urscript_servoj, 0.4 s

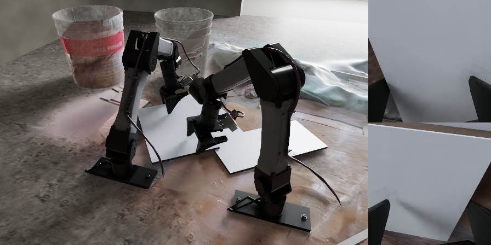R joints 49 100 60 -40 0 101, 198 49 27, 11 14 -98, -78 -60 -17, 87. L joints 1 130 105 -69 13 57, 401 230 23, -7 -22 -97, -82 -54 18, 87. Camera -530 -154 644, 78 26 -57, 32 -95 0
servoj([0.8481, 1.7405, 1.0415, -0.6945, -0.0078, 1.7616]) # right
rq_move(0) # right
servoj([0.0180, 2.2751, 1.8312, -1.1988, 0.2257, 1.0013]) # left
rq_move(0) # left

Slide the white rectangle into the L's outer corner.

servoj([0.8477, 1.7385, 1.0524, -0.6946, -0.0008, 1.7688]) # right
servoj([0.0092, 2.2552, 1.8380, -1.2121, 0.2331, 0.9951]) # left
